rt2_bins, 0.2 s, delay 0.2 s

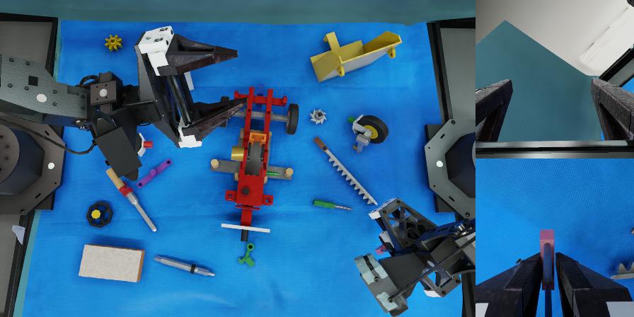R -154 -260 54, -4 5 -100, 84 54 0, 9. L 50 22 283, 10 -98 18, -56 -21 -80, 62. Camera -136 20 657, 23 -1 -97, 1 -100 1

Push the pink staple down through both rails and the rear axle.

0 129 138 142 141 138 119 255 107 122 124 118 113 127 0
